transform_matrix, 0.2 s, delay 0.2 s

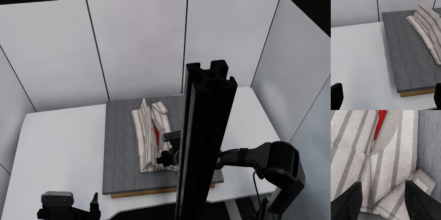R 281 -38 163, 61 18 -77, 14 -98 -12, 45. L 111 269 285, 87 -16 -46, -19 -98 -2, 99. Camera -258 74 1049, 65 -11 -75, -17 -99 0
right matrix: 0.782 0.144 0.607 0.281 0.039 -0.982 0.183 -0.038 0.622 -0.119 -0.774 0.163; gripper: 0.045
left matrix: 0.452 -0.194 0.871 0.111 -0.109 -0.981 -0.162 0.269 0.885 -0.021 -0.464 0.285; gripper: 0.099

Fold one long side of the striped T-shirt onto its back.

right matrix: 0.775 0.171 0.609 0.280 0.059 -0.978 0.199 -0.026 0.629 -0.118 -0.768 0.160
